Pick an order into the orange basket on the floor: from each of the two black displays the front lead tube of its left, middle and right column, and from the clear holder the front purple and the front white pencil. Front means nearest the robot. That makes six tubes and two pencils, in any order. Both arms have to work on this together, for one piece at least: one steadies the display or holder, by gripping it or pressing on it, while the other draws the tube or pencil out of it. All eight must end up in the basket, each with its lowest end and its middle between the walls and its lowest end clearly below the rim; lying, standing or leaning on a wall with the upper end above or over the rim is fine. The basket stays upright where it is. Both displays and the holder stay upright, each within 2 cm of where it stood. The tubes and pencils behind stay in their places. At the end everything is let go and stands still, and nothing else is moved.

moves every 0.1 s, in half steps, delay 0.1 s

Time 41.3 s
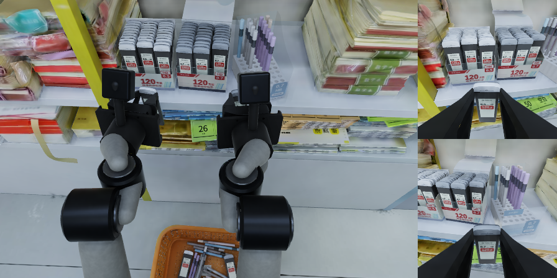C556 R513600340492520598600499508032e520643234 L471601343517522596598500483032e460643237

R508546498494498500500 L506552500494502502500
R508556498494498500500 L508560500492502502500
R510568498492498498500 L510578500490502502500
R506556496494498500500 L504560500492502500500
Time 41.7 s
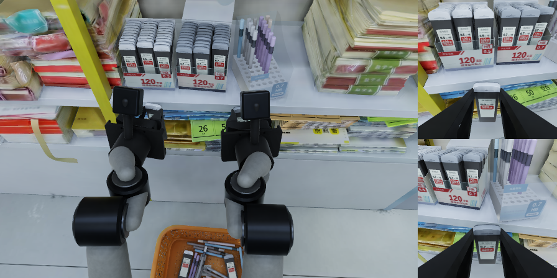C556 R515611340491525597600498509032e521647229 L471613342518527595598500482032e459647232

R504552498494498500500 L506554498494502500500
R504560498492496500500 L508560500494502502500
R510574500490496498500 L508576500490502502500
R508558498492498498500 L506560498492500502500
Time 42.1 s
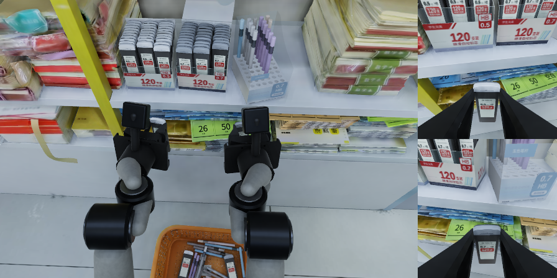C556 R517622339490530595599498511032e523650225 L472624342518532593598500481032e458650228

R502554496494498500500 L506552498494500502500
R500560496492498500500 L508560498492502502500e487512485
R506574496490498500500 L508574496490502502500e485512483
R506558496492498500500 L502558496492500502500
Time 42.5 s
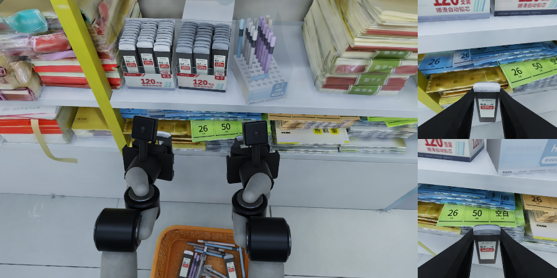C556 R518635339490536593599498511032e524653221 L474636341519538591598500479032e457652225

R502552492492498500500 L502554494490500502500
R496560490488498501500 L504562492488500503500
R497572488486498499500 L503574488486500503500
R500556490490498498500 L502558490490500502500
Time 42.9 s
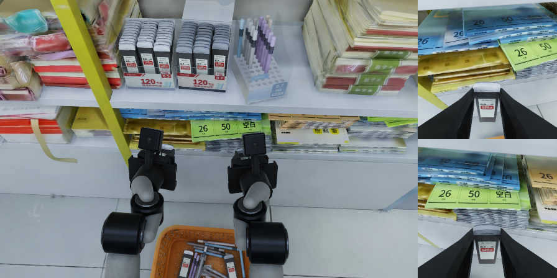C556 R519646338490543590599498512032e525654218 L474647340519545587598499479032e456654222

R497554488488498499500 L501554488490500502500
R493560484486498501500 L503560484486500505500
R491572480482498499500 L505570482482500505500
R493554484488500499500 L503556484486500503500
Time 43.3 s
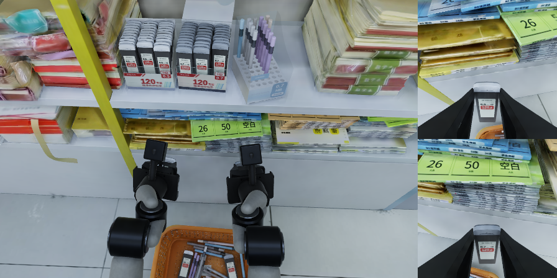C556 R519658335490551585599498513032e525656216 L474659337519553583598499479032e456655220

R491552480486500499500 L501554482486500505500
R489558476484500499500 L501562478482498505500
R489572472480500497500 L503574472480500505500
R489552478486500499500 L501552480486500505500
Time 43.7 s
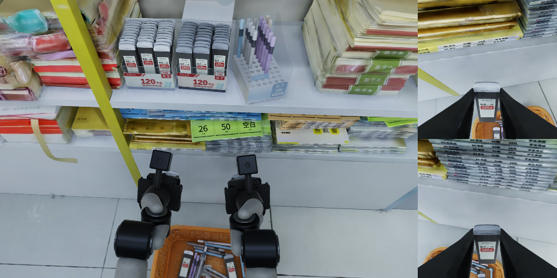C556 R518670331490561579599499513032e525656214 L475670333518562576598499478032e456656218

R491546478486500497500 L503550480486500505500
R489556474482500497500 L503560476482500505500
R485568471478500497500 L501570472478500507500
R491546480486502497500 L499550480486498505500
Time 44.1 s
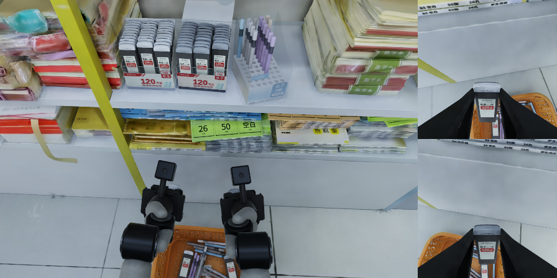C556 R516682326491570570599500513032e525657213 L476681329517571568598498478032e456656217

R489542478488500497500 L499548478486498505500
R485550473484500497500 L501558472482500507500
R484566467478500497500 L500572466478500507500
R489546476486500499500 L501548476486500505500
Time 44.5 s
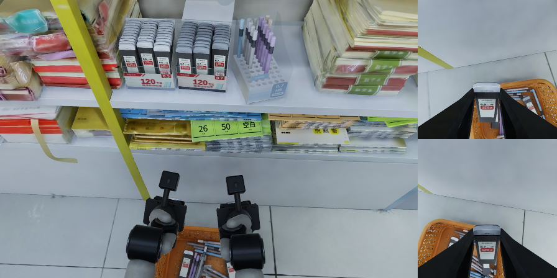C556 R515693321492579561599499513032e524657212 L475692323514579559598499478032e456657216

R491540476486500497500 L499546474484498505500
R489550470482502497500 L497554470480498507500
R484562463478500497500 L498564464478500507500
R489538476486500497500 L499542478486500505500
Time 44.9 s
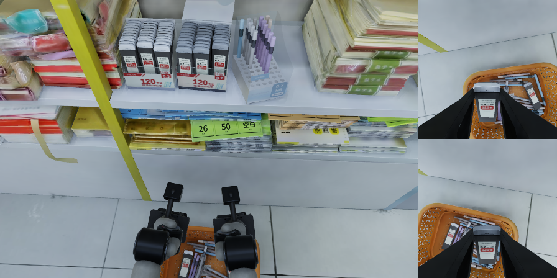C556 R513704315493586551599500513032e523657212 L476704317512587548598498478032e457657216

R493538474486500497500 L499542476486498505500
R489548468482502497500 L499552468480498507500
R488560460478502495500 L496562460476500507500
R489538474486500497500 L495540474486500505500
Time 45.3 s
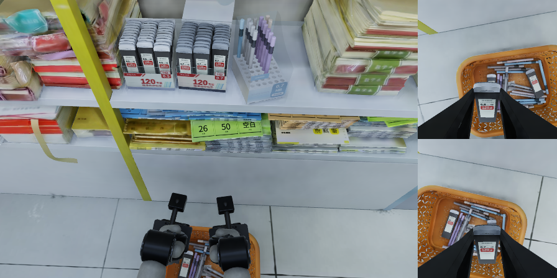C556 R510713308495592539599500514032e521657212 L477714310510593536597498478032e458656217

R493534476488500497500 L497530482488500505500
R495538474486500497500 L499536478486500505500
R495540472484502497500 L499540476486500505500
R497528482488502497500 L497532482488498505500
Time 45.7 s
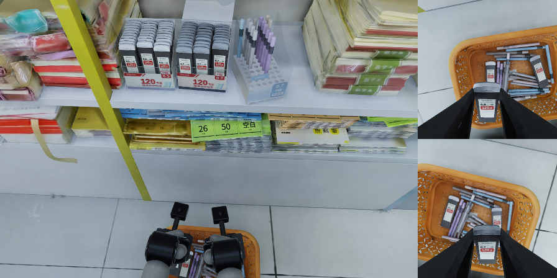C556 R508722302496596528599500514032e520656213 L477722304508596526597498477032e458656218

R495520488492500498500e502498510 L497524488490498504500
R496514492494500498500 L498516492494500504500
R500508498 L498508498e492500506
R502508496 L496508498498500504500
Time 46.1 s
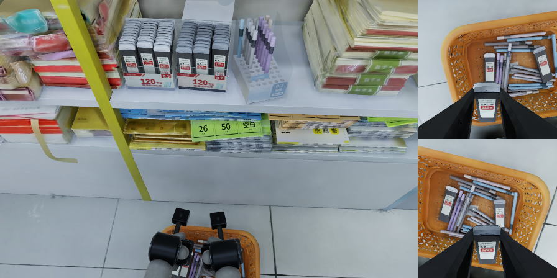C556 R508727298497598522599500514032e519655215 L477726301506598520598498478032e459655219

R500508498498500498500 L496510498496500502500
R498510494496500498500 L496514494
R498512494496500498500 L498512494496500502500
R498506500498502498500 L498514494
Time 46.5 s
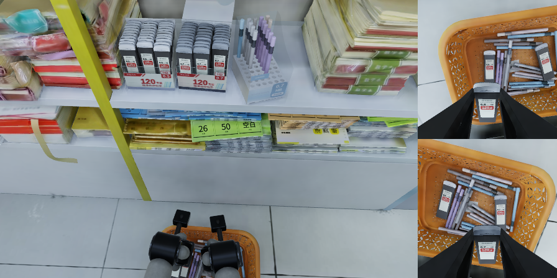C556 R508730296498598519599500514032e519655215 L477728300506598518598498478032e459655220

R498506500 L498512496496500502500
L498504500
R500498504 L498500504
R500498504 L500498506
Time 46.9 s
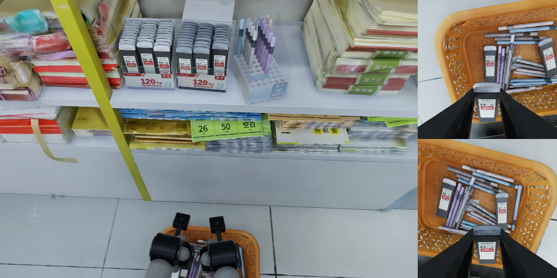C556 R507731296498598517599500514032e518655215 L476730298505599515598498478032e459655220

R500498506 L500498506
R500498506 L500500504
R500498506 L500500504
hold
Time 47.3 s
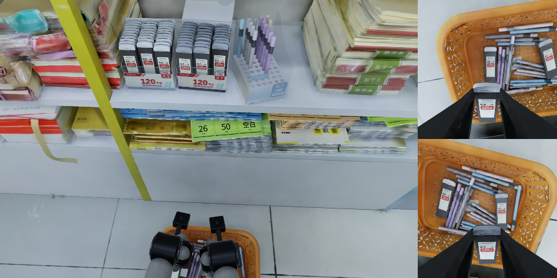C556 R507730296498598518599499514032e518655215 L476730299505599515598499478032e459655220

hold
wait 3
R504530502 L502530500
R508556502 L506558500
R508542498 L506544496
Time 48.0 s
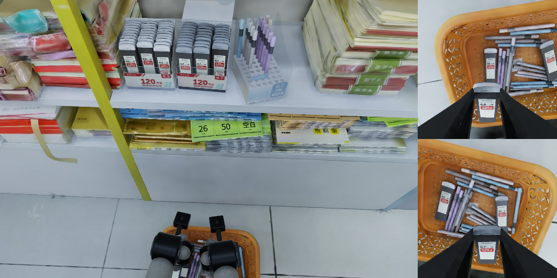C556 R508734297498598519599499513032e518655216 L476734299505599516598499478032e459654221

R502534500 L504536498
R498532508 L500536506
R500536502 L500540500
R502526500 L500528500
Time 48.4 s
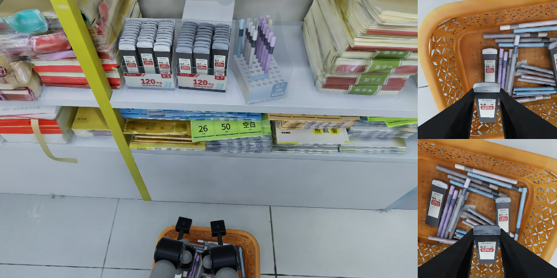C556 R508742296498598518599500513032e518653219 L477742298505599515598499478032e461653224

R501514512504498500500 L503516514508500500500
R499508522510498502500 L501510522514500499500
R501508520510500502500 L499512516510500500500
R503512512508500502500 L498514510508500498500
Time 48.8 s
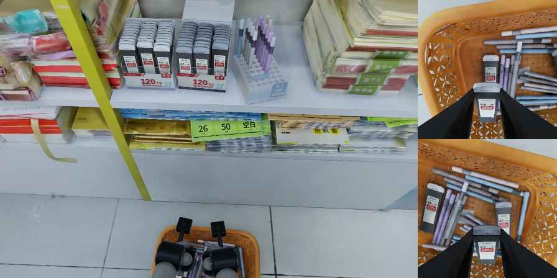C556 R508746298498598522599499514032e518652221 L477745301505598520598499478032e461652225

R501512512508500502500 L500514508508500498500
R501510514510500502500 L500512510510502498500
R501510512508498500500 L498514506508502500500
R502506506504498500514 L498510504504500500514
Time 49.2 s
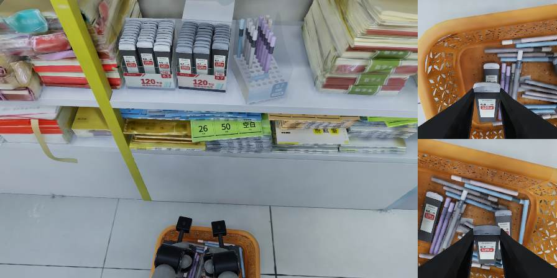C556 R508748301496596528599500513032e518652221 L478747304507596527598499478032e461652225

R502504500500500500514 L498508496500500500514
R502500502500500500509 L498504498500500500510
hold
hold
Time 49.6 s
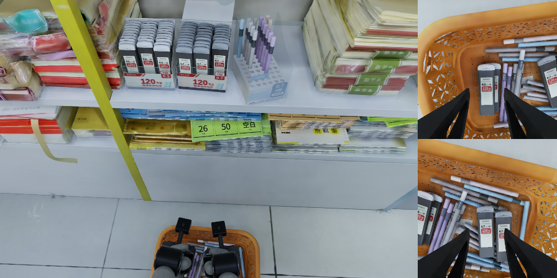C556 R508748301496596529599500513045e518652221 L477748303507596527598499479045e461652225

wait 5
R501462528506500500500 L501462530504500500500
R502420554508500502500 L505422556508500498500
R505398562518500503500 L503394566520500495500
R506400552526500505500 L505390558528502493500
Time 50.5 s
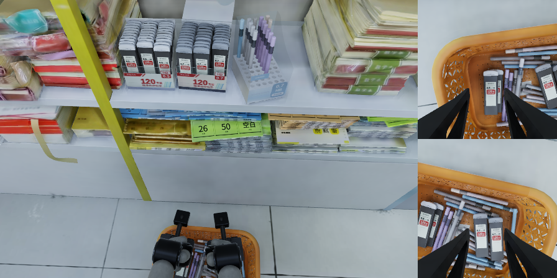C556 R510737309498594534599498513045e519653220 L476738311506594532598501479045e460652224

R512410536526500505500 L498404536526502493500
R513426517522498505500 L493422518520500493500
R511418526524498505500 L497414524522500493500
R510408534524500505500 L504400536526502491500
